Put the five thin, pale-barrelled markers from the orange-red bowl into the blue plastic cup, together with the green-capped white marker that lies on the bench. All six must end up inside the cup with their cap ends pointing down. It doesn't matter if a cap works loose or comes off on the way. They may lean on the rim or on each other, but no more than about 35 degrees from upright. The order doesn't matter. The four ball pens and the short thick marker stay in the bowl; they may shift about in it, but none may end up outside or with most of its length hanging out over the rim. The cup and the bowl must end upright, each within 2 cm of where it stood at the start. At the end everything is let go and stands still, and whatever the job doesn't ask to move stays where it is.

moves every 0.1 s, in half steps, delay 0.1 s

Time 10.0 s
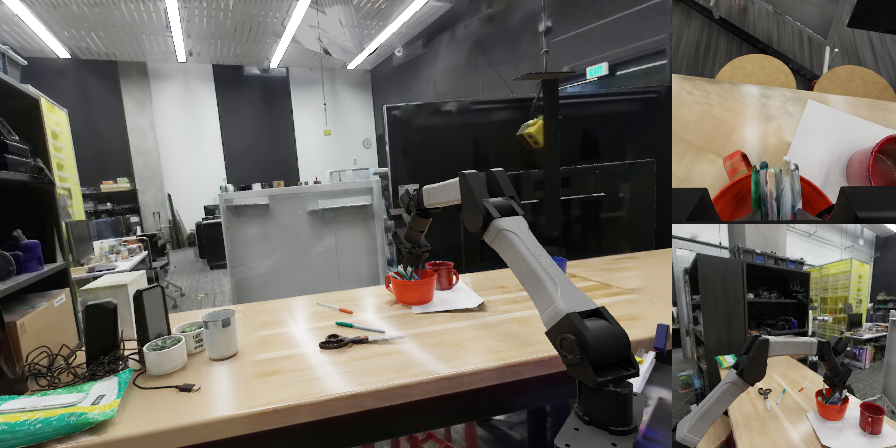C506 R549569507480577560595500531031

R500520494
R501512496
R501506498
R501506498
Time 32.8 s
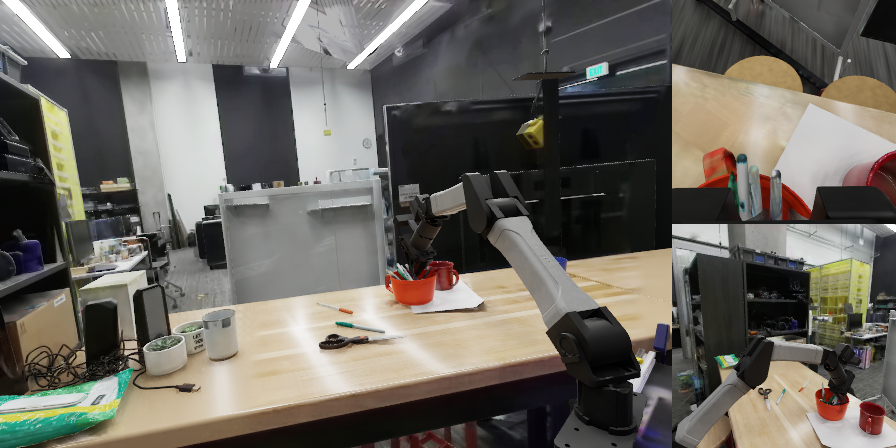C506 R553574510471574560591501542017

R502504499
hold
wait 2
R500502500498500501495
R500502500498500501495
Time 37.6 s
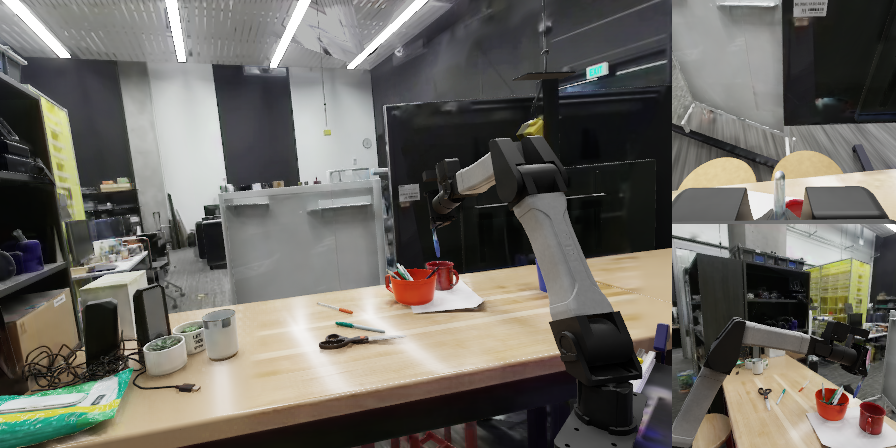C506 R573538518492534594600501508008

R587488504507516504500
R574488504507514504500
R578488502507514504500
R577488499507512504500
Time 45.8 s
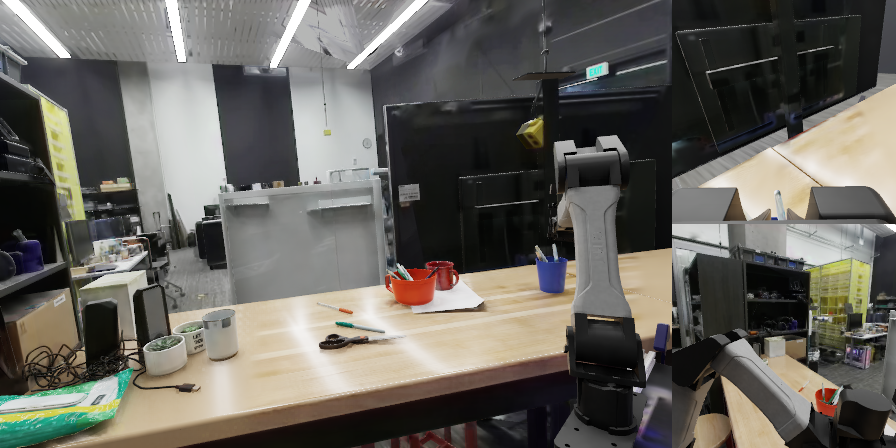C506 R655549496543510590589512456013

R403516547480476502500
R435506533485482498500
R434504532484482496500
R428510531484482496500
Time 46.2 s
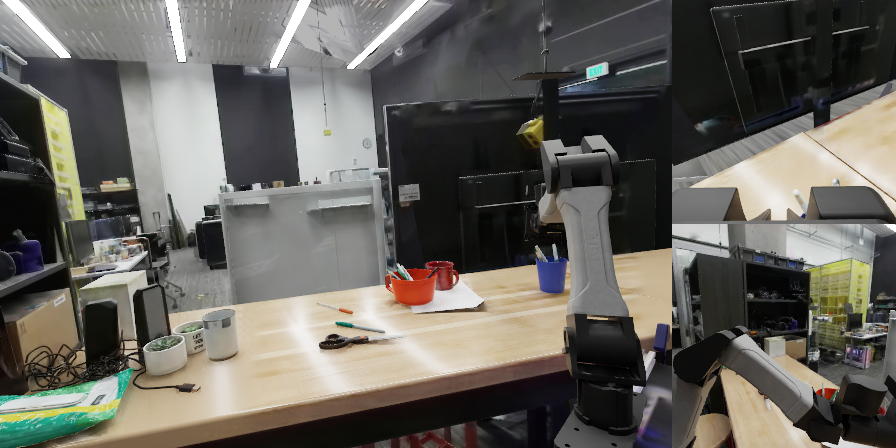C506 R642551502532517593593511465013

R414512535482480497500
R427510529487482498500
R423512529484482496540
R424518524484482496540
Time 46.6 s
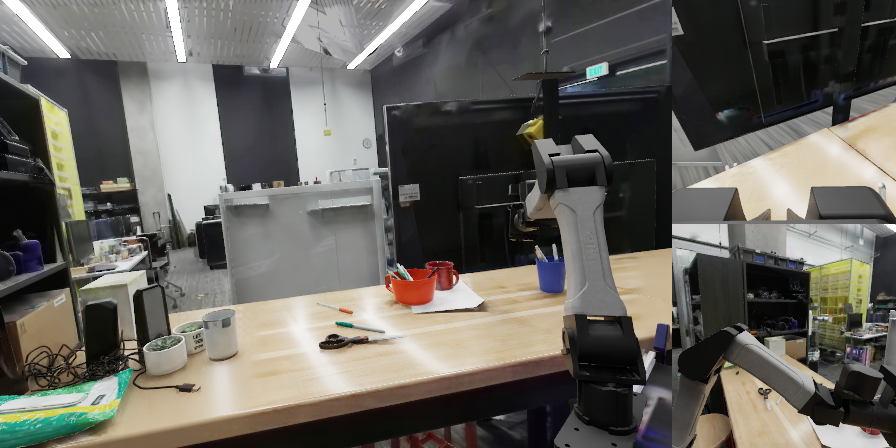C506 R630551506524521595596510473020

R414518527482480495540
R431518522484482496524
R423520522484480496511
R420526519482480495500
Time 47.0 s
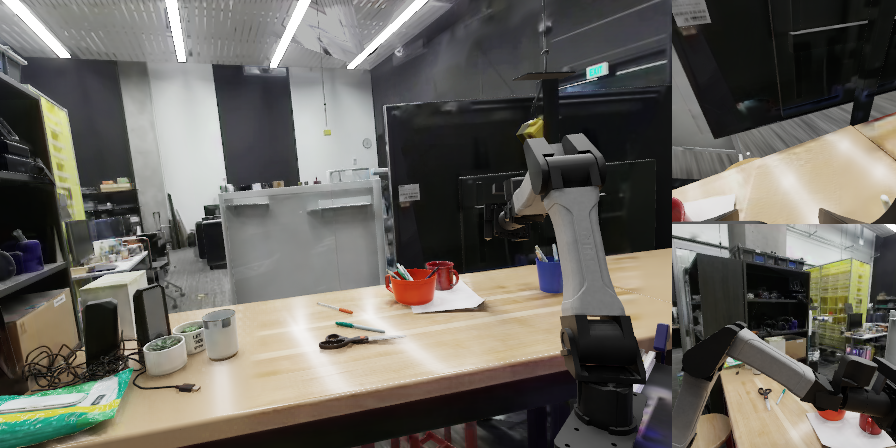C506 R619550509516525595598508481070

R408530520480478495500
R426532517484482494500
R421536515482482495500
R420542511480480495500
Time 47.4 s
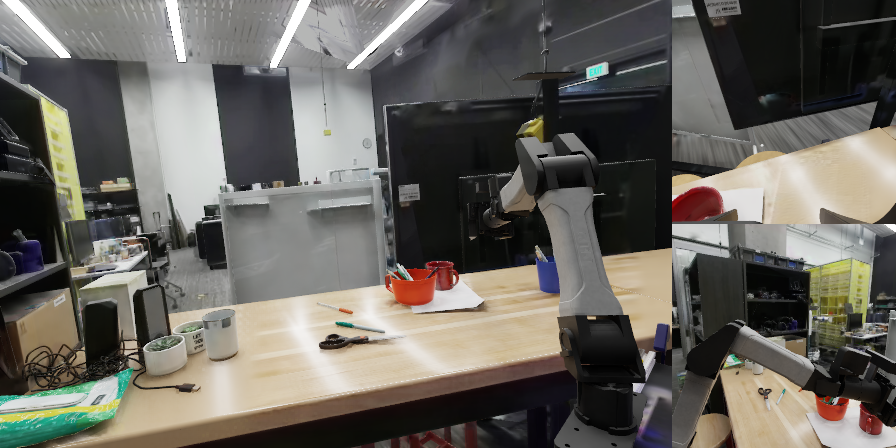C506 R608549511508529595599507490071

R409540510479478493500
R428536508484482494500
R418534505484480494500
R418536503481480493500
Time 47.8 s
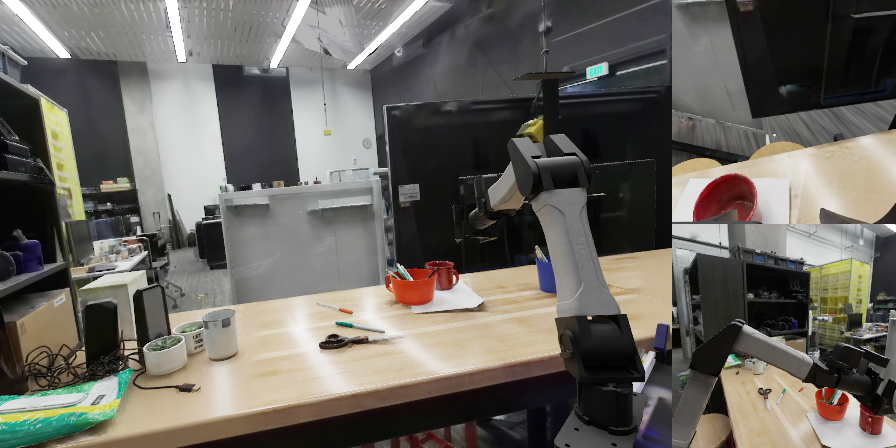C506 R596551512500534594600506498071

R407536504481478493500
R424534503483482492500
R420538498483480492500
R419540494481480493500
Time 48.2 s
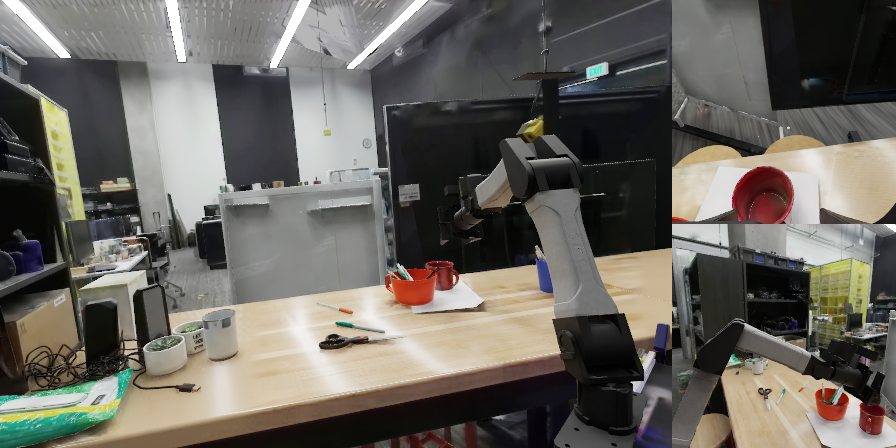C506 R584551512492538592600504507071

R408540493481476491500
R426536496483480492500
R420536490485478492500
R421538485483480492500
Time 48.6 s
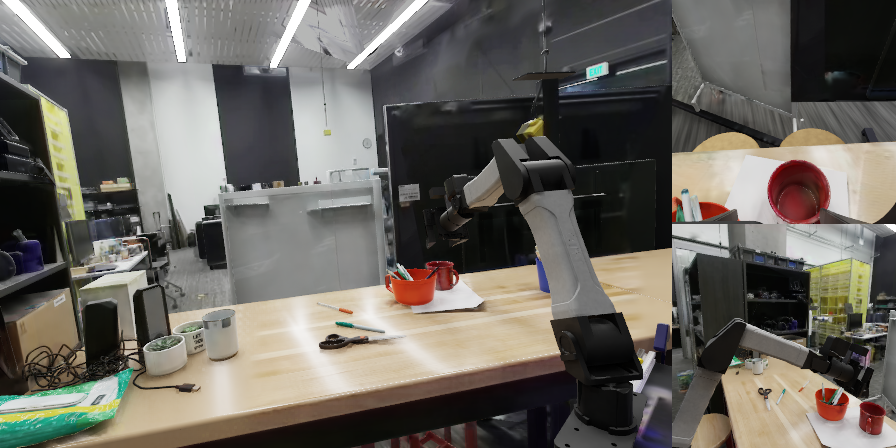C506 R573553511485542589599503515071

R418538484483480490500
R426534488485480492500
R434532488487482491500
R449534488487484491500
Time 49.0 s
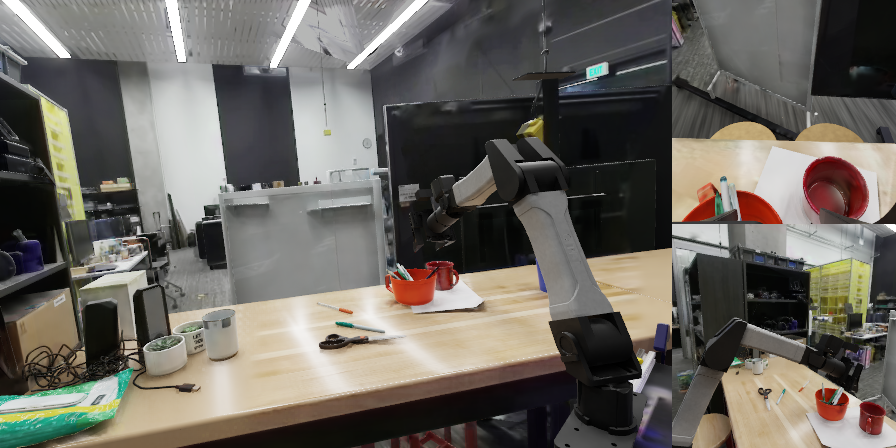C506 R562554509478546586597503524071

R457534489487488491500
R460532493490488493500
R463530494490488493500
R465530494491490492500
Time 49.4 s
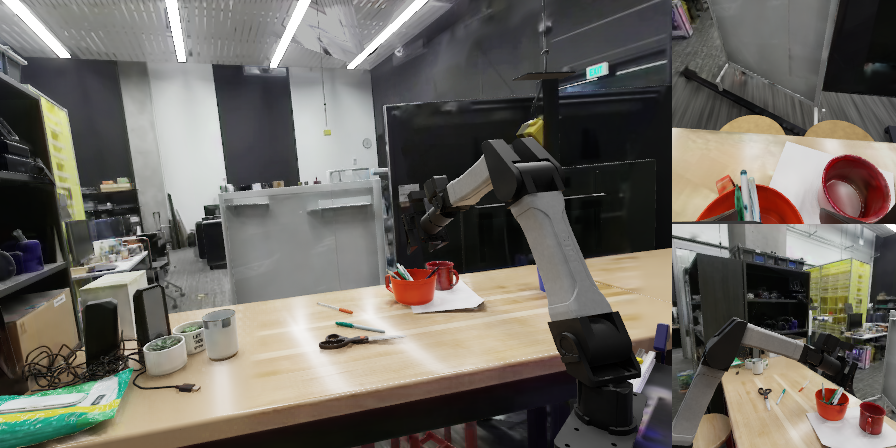C506 R557555507475549583596502528071

R467528495491490492500
R469528494492490494500
R470528496492490494500
R474526497494492493500
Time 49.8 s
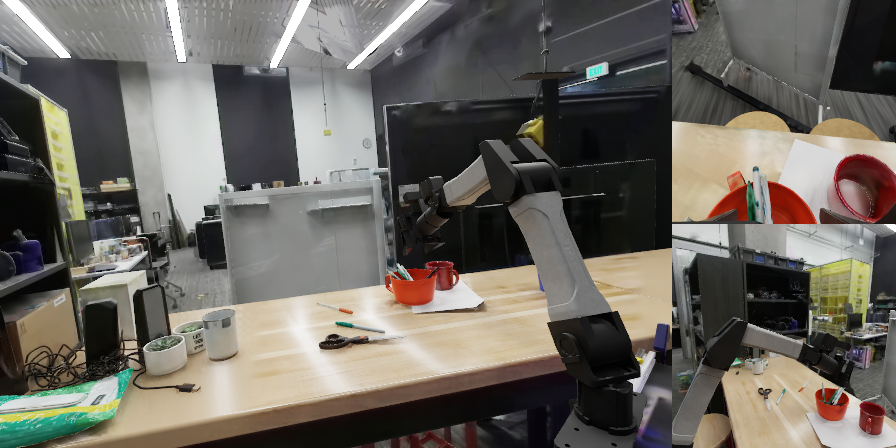C506 R554555506473551582595502530071

R479524500494492493500
R482524501494494493500
R484524501494494493500
R486524502494494495500
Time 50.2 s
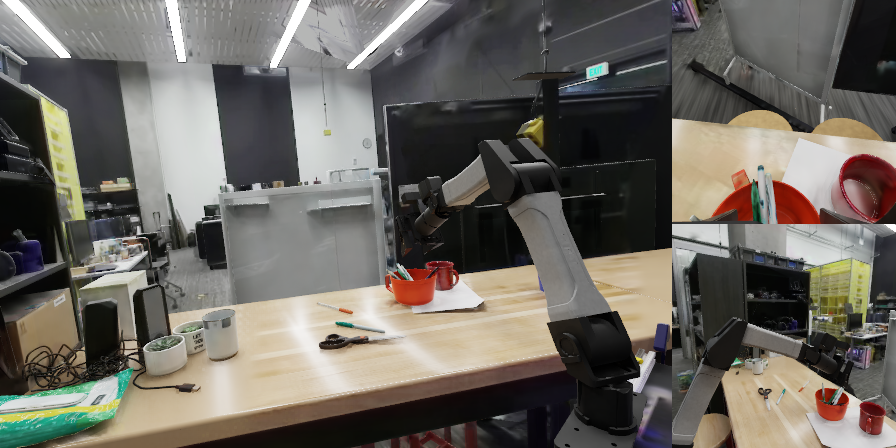C506 R553556505472551581595502531071

R486524502494494495500
R487522499494496495500
R491514498
R496504499
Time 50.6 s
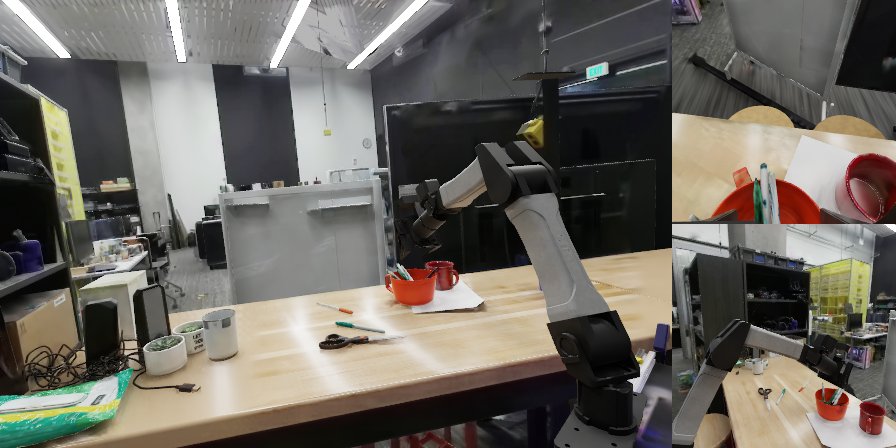C506 R551559505471554579594501533071

R501496502
R503494503
R503496503
R502498501
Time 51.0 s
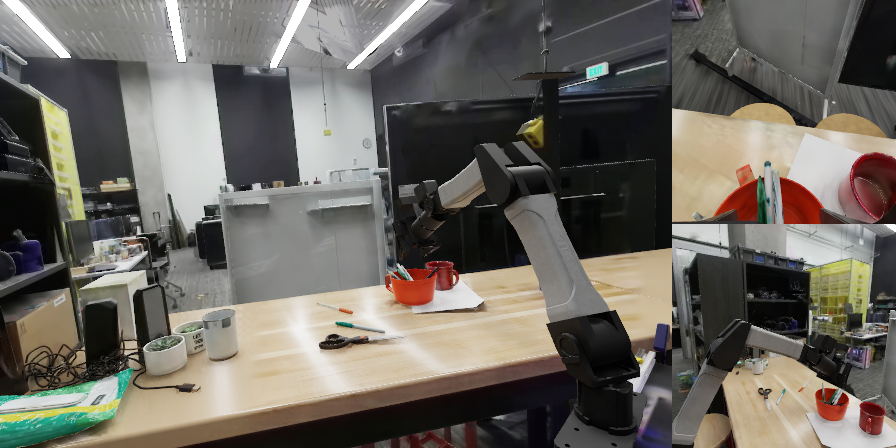C506 R551559505471554579594501534071

R504498501
R502498501
R502498501
hold
R502498501
hold
R498502523507504502500
R494504543514508504500
R490508567521512507500
R490510574521516508500
R490502559519514507500
